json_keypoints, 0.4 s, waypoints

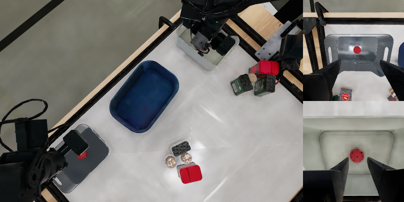R 244 -311 42, -2 1 -100, 100 8 -1, 36. L 261 277 141, 7 1 -100, 0 -100 -1, 79. Camera 140 48 755, 11 -10 -99, -70 -72 -1
{"right": {"points": [245.6, -311.8, 162.4, 216.1, -313.2, 42.8, 271.5, -308.7, 42.0]}, "left": {"points": [253.3, 276.1, 260.5, 261.4, 227.1, 140.5, 261.1, 326.5, 141.1]}}

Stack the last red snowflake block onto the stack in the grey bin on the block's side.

{"right": {"points": [246.4, -311.3, 219.1, 210.0, -313.3, 99.7, 279.0, -307.7, 98.6]}, "left": {"points": [253.3, 276.1, 260.6, 261.3, 226.9, 140.6, 261.1, 326.7, 141.1]}}
